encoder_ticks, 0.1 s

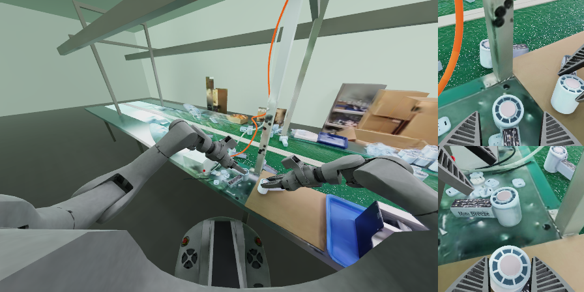R joints -103 -54 18 -131 34 -59 36, 222 -228 70, 52 48 -71, 68 -73 0, 51. L joints 45 28 40 -114 -27 74 -31, 289 -95 115, 30 -64 -70, -90 -43 0, 75. Base. Camera -238 24 557, 87 0 -50, 0 -100 1
877,1437,2247,555,2434,1373,2458,51,2565,2364,2498,749,1737,2887,1697,75,0,0,2048

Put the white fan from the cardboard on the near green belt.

880,1436,2252,551,2438,1364,2458,10,2565,2364,2498,749,1737,2887,1697,74,0,0,2048
